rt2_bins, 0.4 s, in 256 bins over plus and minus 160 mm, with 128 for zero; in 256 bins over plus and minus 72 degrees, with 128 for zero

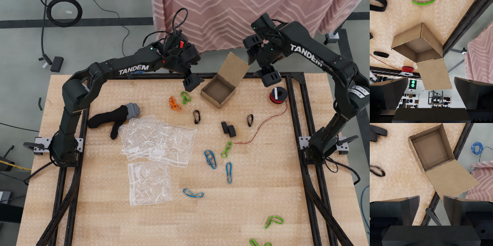R 294 -229 181, 17 20 -96, 89 40 24, 38. L 307 -31 143, 17 -71 -69, 96 28 -5, 79. Camera -276 23 1043, 38 0 -92, -1 -100 0

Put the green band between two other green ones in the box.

0 128 128 128 128 128 128 133 86 232 128 162 135 140 0
